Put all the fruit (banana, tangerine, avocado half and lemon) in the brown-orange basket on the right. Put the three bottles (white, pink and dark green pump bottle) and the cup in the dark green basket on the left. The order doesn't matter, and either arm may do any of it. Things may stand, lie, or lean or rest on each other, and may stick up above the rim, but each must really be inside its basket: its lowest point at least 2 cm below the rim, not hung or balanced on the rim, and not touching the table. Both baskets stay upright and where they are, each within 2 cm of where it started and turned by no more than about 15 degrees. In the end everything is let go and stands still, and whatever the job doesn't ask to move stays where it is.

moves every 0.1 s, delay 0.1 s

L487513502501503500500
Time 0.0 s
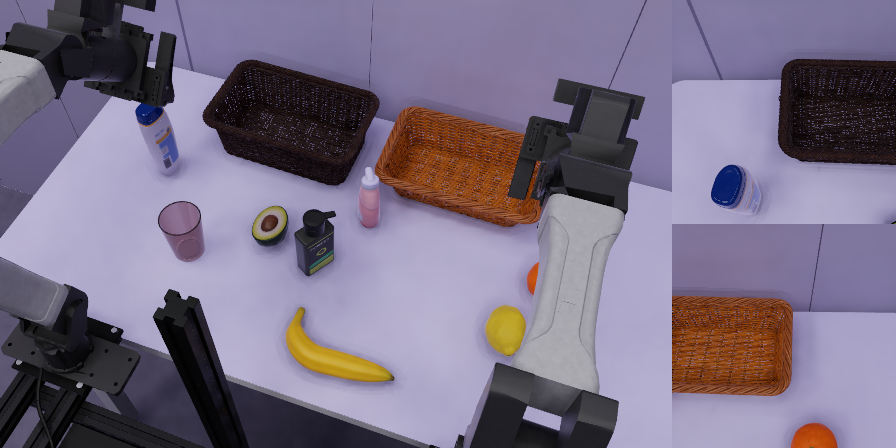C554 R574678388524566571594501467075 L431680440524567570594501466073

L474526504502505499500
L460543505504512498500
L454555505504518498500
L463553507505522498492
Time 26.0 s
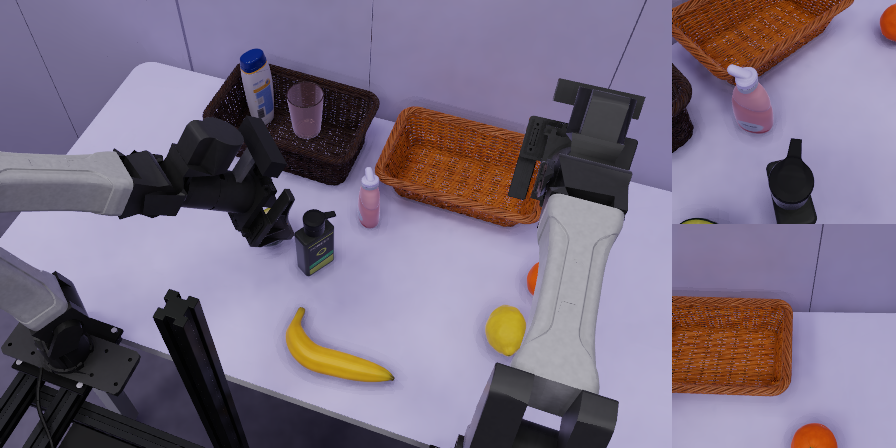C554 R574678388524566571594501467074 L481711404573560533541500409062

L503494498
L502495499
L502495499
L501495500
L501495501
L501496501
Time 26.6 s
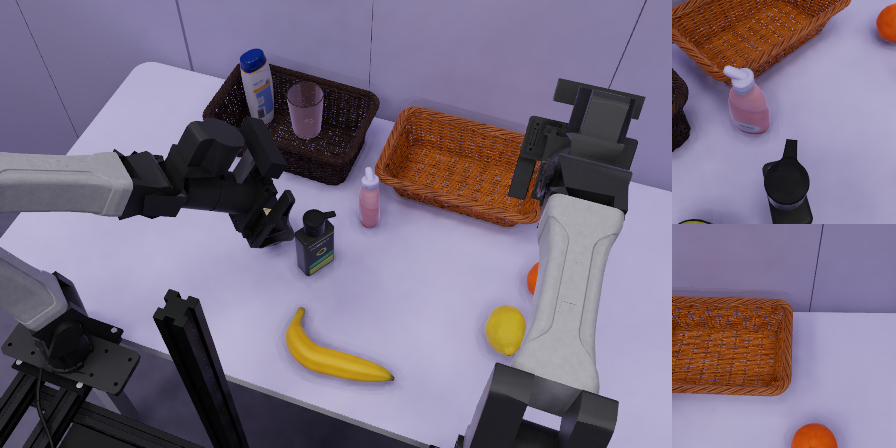C554 R574678388524566571594501467074 L481711403573560533541500409062

L501497501
L501498501
L501498501
L501498501
L501498501
L501498501
hold
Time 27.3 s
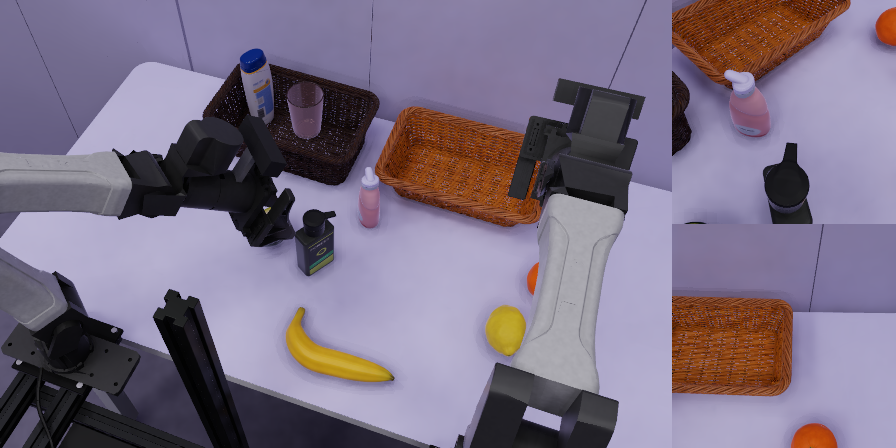C554 R574678388524566571594501467074 L482710403574559533541500409062

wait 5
L504505501
L509508502
L517513505
L524517508
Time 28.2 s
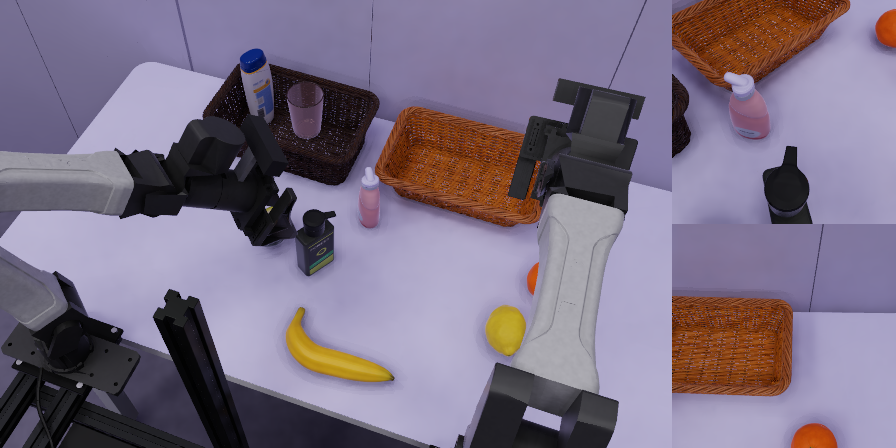C554 R574678388524566571594501467074 L483711403574559533541500409062

L526517510
L526515512
L523510511502499497500
L521507511502499497500
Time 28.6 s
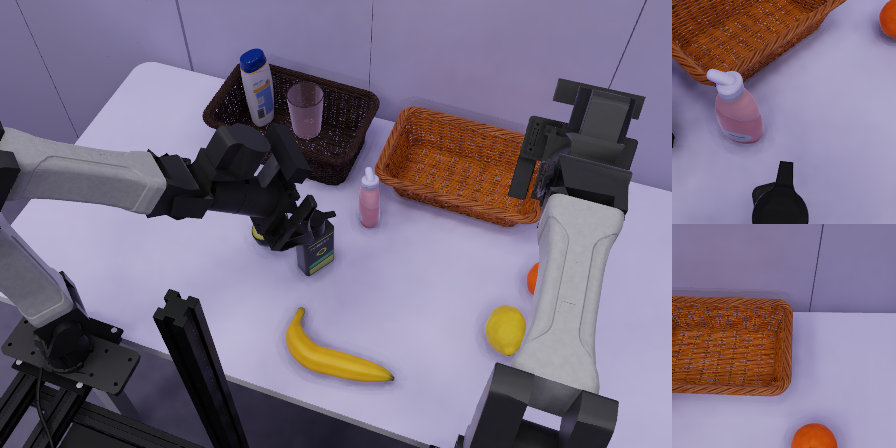C554 R574678388524566571594501467074 L489717405573561531540499408062

L517505509502499497500
L515505508
L511506506
L509506504
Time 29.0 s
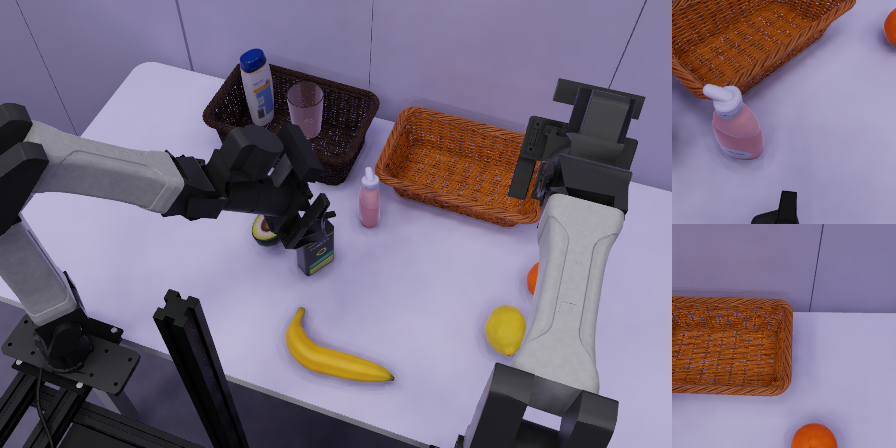C554 R574678388524566571594501467074 L494719408574560532540500408062

L507505503
L505504502
L504503502
L503504502
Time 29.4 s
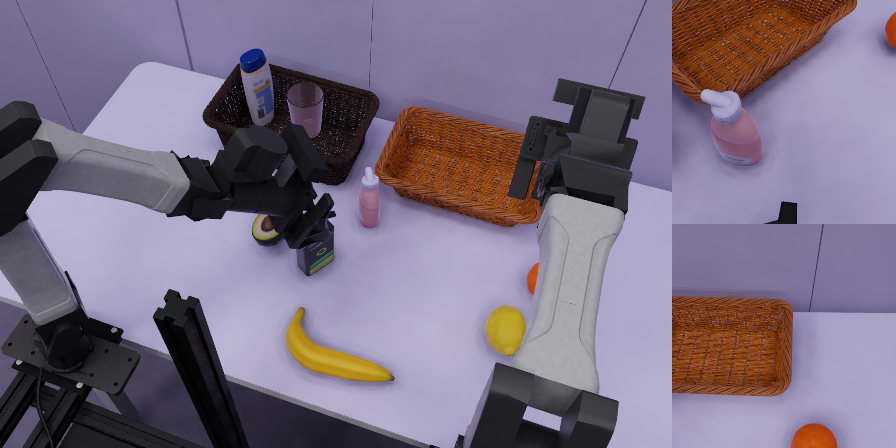C554 R574678388524566571594501467074 L495719408574559532540500408062

L502504501
L502505501
L502504501
L501503501
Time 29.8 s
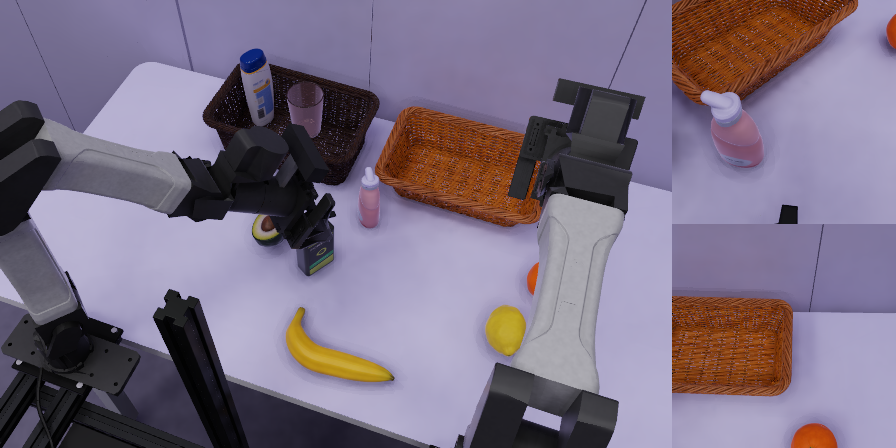C554 R574678388524566571594501467074 L495720408574559532540500408062

hold
hold
hold
hold
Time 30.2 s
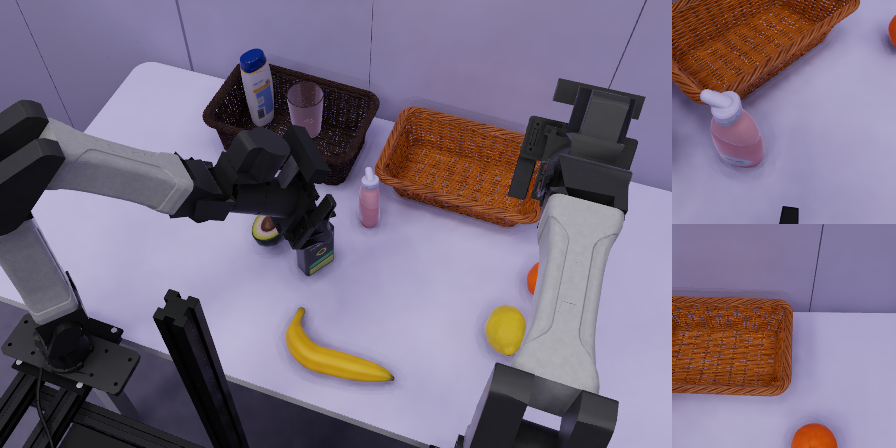C554 R574678388524566571594501467074 L496720409574559533541500409062

hold
L499500499500500500460
L499500499500500500460
L499500499500500500460
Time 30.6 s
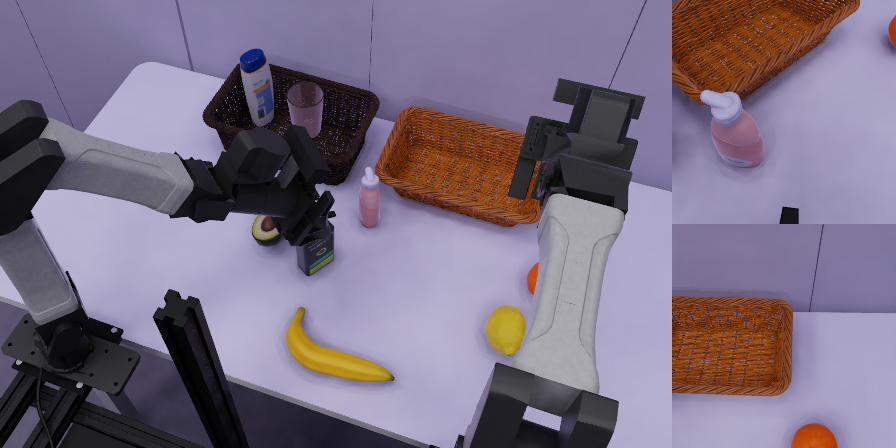C554 R574678388524566571594501467074 L496720409574559533541500409040

L500500499500500500469
L500500499499501500470
L500500499499501500470
L500486499
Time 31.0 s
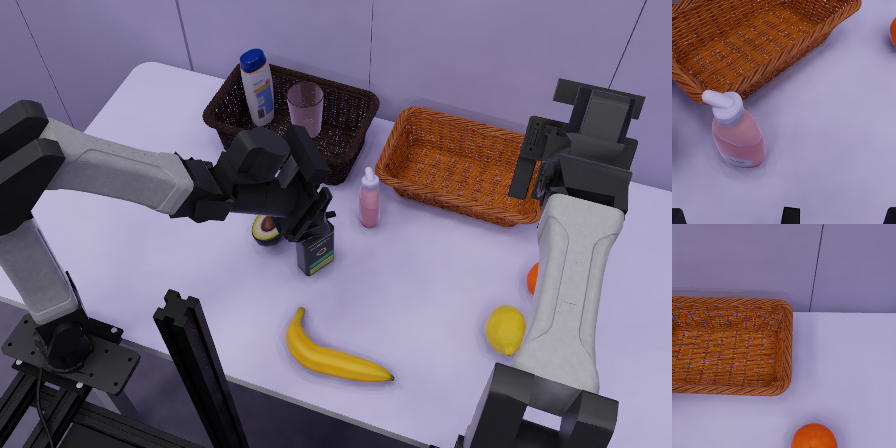C554 R574678388524566571594501467074 L496720409574559533541500409031

L499471499
L499451505
L501431511502502497490
L504418528504504493490
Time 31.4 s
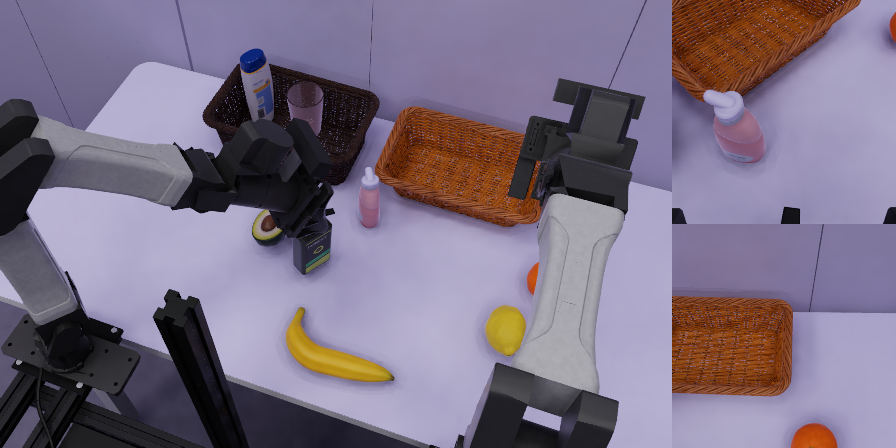C554 R574678388524566571594501467074 L496715409572562532541500409031

L501417544505505490490
L497426555506506488490
L497435557507508487490
L502448557506511488490
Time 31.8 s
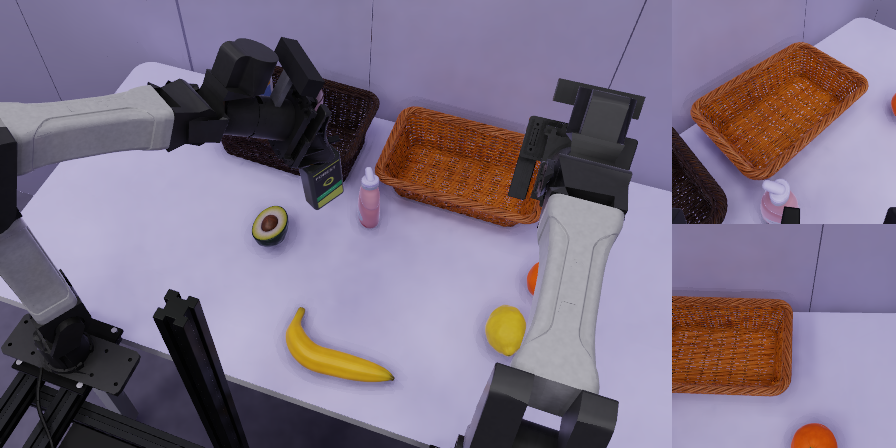C554 R574678388524566571594501467074 L497689425579550535541499409031

L506456559506513489490
L508467559504514494490
L508473557503513498490
L508484549501512502490
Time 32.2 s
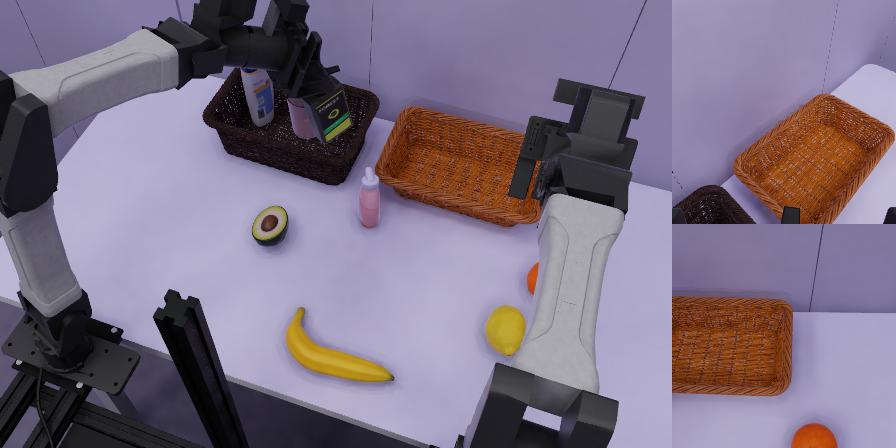C554 R574678388524566571594501467074 L499677447585541533536499407031

L507493542499511505490
L504513533497510509490
L502528529496509511490
L498555519495509514490
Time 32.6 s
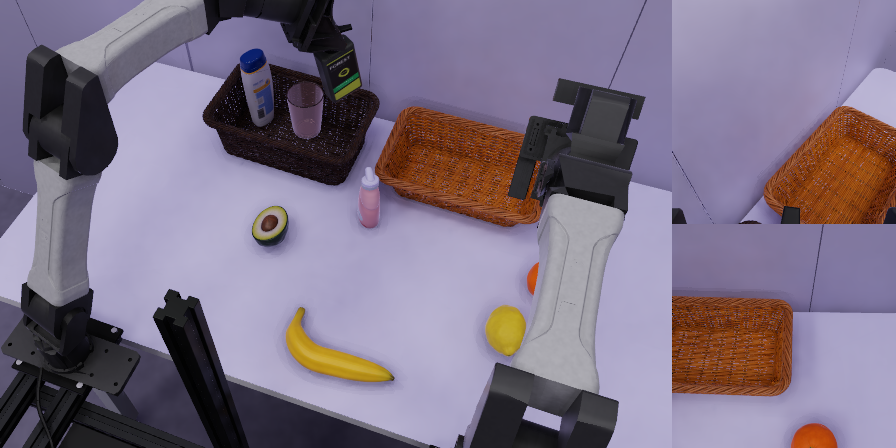C554 R574678388524566571594501467074 L504675464586543527530500405031

L496574512494509516490
L494579503495508513490
L494574500498507509490
L494557499501506504490
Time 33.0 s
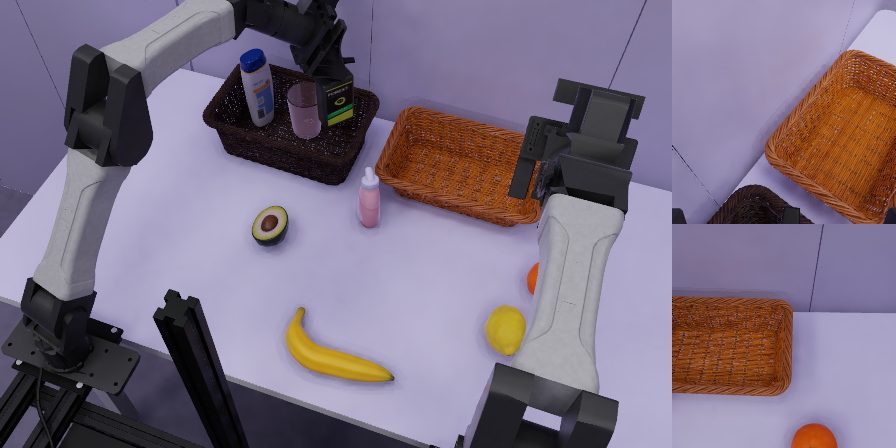C554 R574678388524566571594501467074 L504697468580558517524497403031

L497542502504505500490
L500526507507504497490
L501518508507503496490
L501512507507503495490
